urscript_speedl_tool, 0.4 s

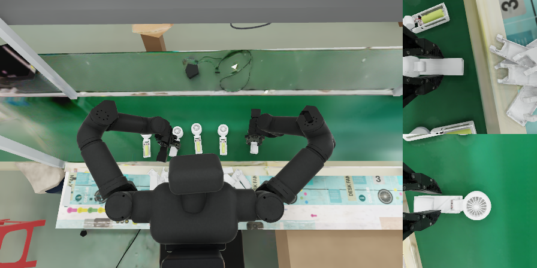R 285 1303 395, 16 99 -1, 98 -16 -13, 36. L -170 1308 379, 8 100 3, -98 7 19, 37. Camera 1323, -1 94 33, 100 1 0

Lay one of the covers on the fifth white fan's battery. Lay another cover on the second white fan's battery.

speedl(in_tool([0.000, 0.003, 0.006, 0.20, 0.00, -0.01]), a=5) # right
rq_move(194) # right
speedl(in_tool([0.000, 0.000, 0.000, 0.00, 0.00, 0.00]), a=5) # left
rq_move(193) # left
